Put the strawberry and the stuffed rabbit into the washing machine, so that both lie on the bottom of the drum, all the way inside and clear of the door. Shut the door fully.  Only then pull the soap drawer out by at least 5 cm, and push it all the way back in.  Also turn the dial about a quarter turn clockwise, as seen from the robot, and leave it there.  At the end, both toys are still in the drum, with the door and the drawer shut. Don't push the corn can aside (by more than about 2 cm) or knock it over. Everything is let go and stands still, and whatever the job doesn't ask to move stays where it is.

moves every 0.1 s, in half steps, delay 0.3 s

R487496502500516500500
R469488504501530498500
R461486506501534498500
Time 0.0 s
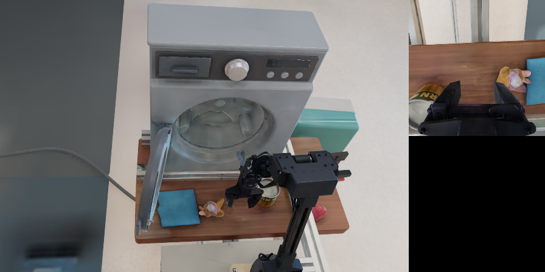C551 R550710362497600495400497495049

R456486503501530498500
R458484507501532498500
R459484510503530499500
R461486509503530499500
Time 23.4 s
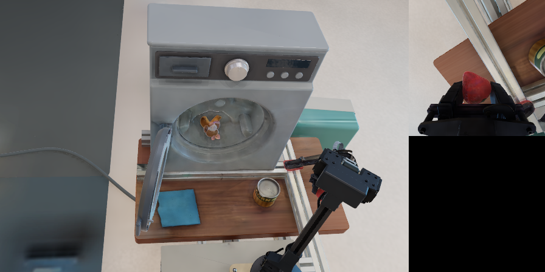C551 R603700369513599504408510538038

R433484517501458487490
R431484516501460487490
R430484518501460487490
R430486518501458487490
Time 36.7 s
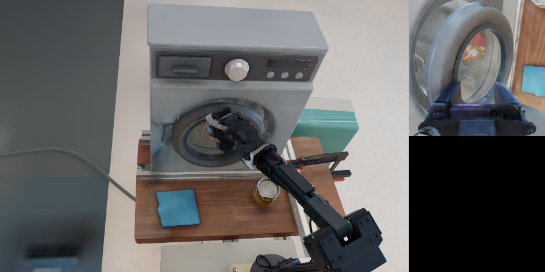C551 R531657381493578562507562422048

R503496507
R503496507
R503496507
R504496505
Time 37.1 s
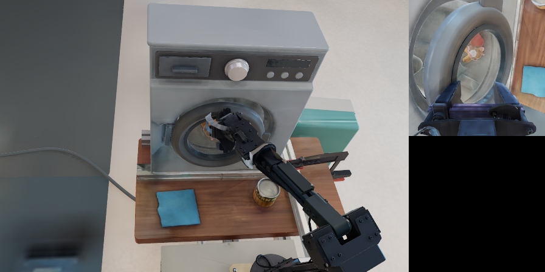C551 R531657381494579561507561421047

R502496504
R501494506
R502496504
R502496504
R501496503
R502494504
R502496504
R494472487520502503483
R487448468536502503483
R467440463539496505490
R454436460539494505500
R441442473535492505500
R435446483533492504500
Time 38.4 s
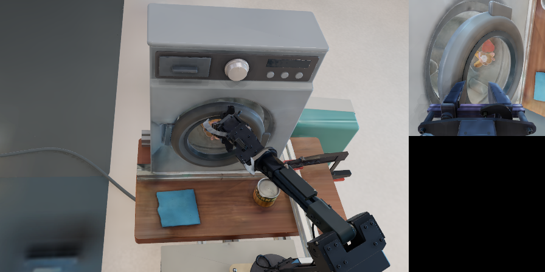C551 R531649381498564577503577436031

R435444490534494502500
R434440492534494502500
R435444495533496504500
R436442498533498504500
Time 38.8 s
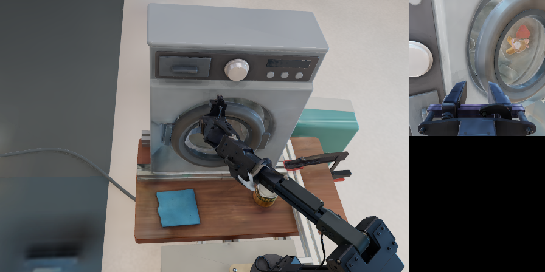C551 R521634380494538592502593462031

R445462508531498503500
R458482514527498502500
R470498514519500500500
R481502507509500501500
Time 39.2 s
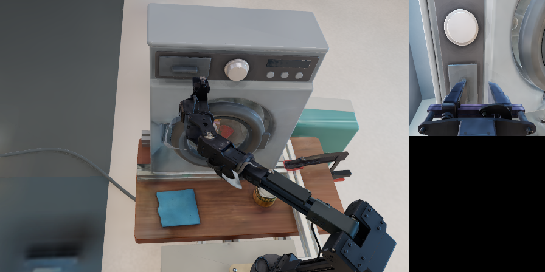C551 R512623382492516598501599484031

R491504506
R493502507
R493504507501500503500
R494506510
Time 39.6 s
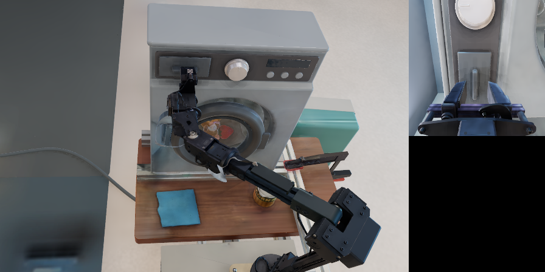C551 R507620386491503600501600497031

R493506507501500503500
R495504508
R493504507
R494506501
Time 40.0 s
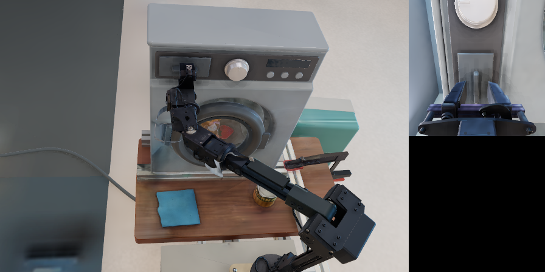C551 R507620389492501600500600499031

R493504493
R494504494
R494504494
R494504494
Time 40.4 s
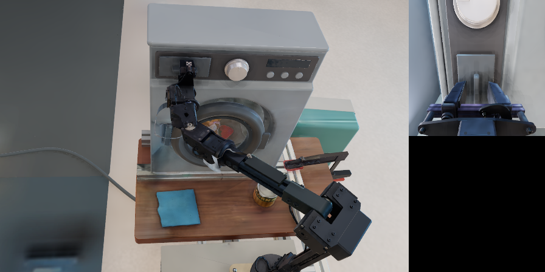C551 R507620391492501600500600499031

R494504494
R494504494
R496502495
R497502498
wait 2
R498502499501500498470
R500502500500500500470
R500500500500500500484
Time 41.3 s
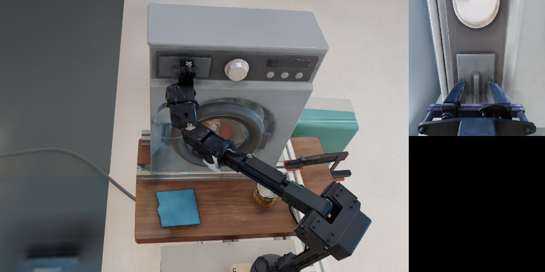C551 R506620391492501600500600499031

R501502498500500500494
R501502498500500500494
R500500500500500500494
R504500479
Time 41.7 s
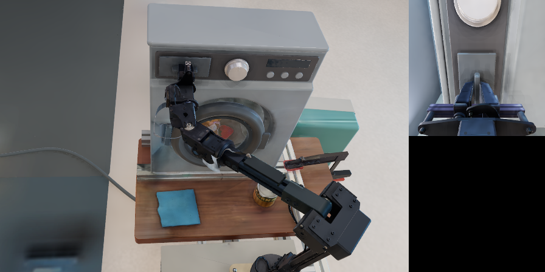C551 R506620391492501600500600499007

R508502458
R507502448
R503506450
R504506460
R501508475
R499508478
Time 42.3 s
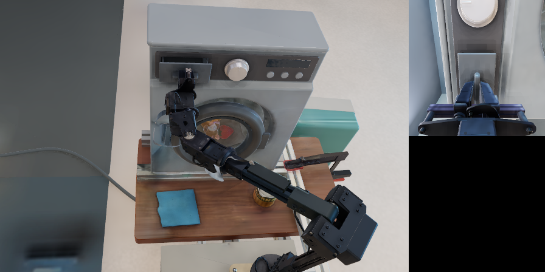C551 R507620385492500600500600500007

R502508478
R501508475
R502508478
R502508478
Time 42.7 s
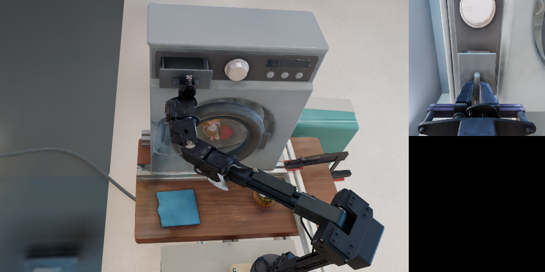C551 R507620381492500600500600500007

R502508478
R501508479
R501508487
R501508491
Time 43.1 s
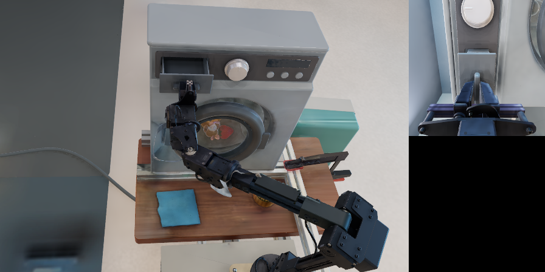C551 R507620378492500600500600500007

R501508494
R501508494
R501508494
R501508494
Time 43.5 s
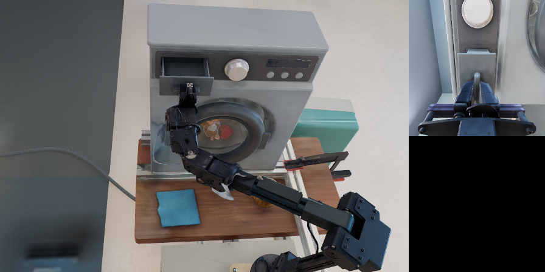C551 R507620377492500600500600500007

R500506496
R501504498
R500506500
R500504500
R500504500
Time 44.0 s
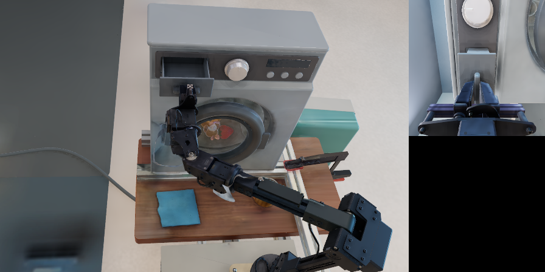C551 R507620376492500600500600500007

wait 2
R498500522
R496500545
R494494551
R495494553
R495494546
R497494531
R496496528
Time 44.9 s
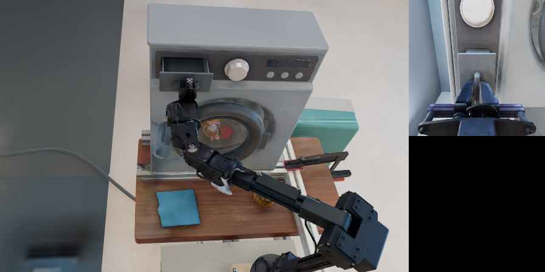C551 R507620381491501600500600499007

R496494528
R496496528
R496496526
R496494526
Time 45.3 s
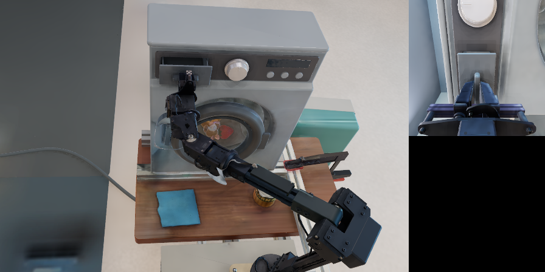C551 R507620385491501600500600499007

R496496526
R495496523
R496496518
R496496514
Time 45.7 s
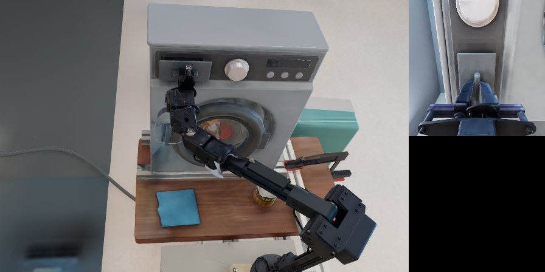C551 R506620388491501600500600499007

R496496510
R498496511
R496496510
R496496510
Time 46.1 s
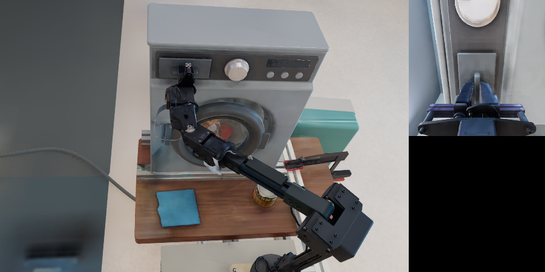C551 R506620390491501600500600499007

R497496508
R498498503
hold
hold
hold
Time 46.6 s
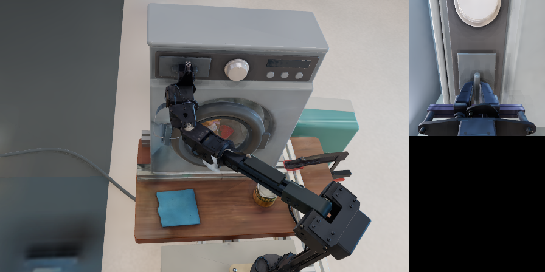C551 R506620391492501600500600499007

R500500500500500500540
R500500500500500500540
R500498500500500496533
R506492501502502497513
R506492501
R506494501
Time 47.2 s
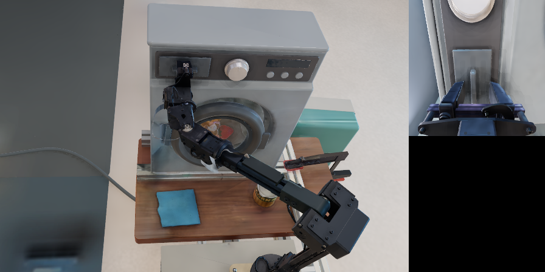C551 R505621391491502600499600498040

R504494500
R504494500
R512498472
R522500445
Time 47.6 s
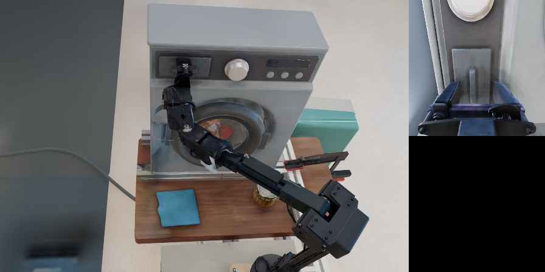C551 R505621391490502600499600498048

R546502453
R561496470
R561496481
R568498493
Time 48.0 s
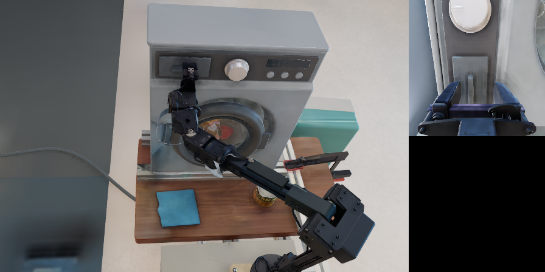C551 R510622387494502600501600498048

R569498498
R569496498
R545498495
R535500501
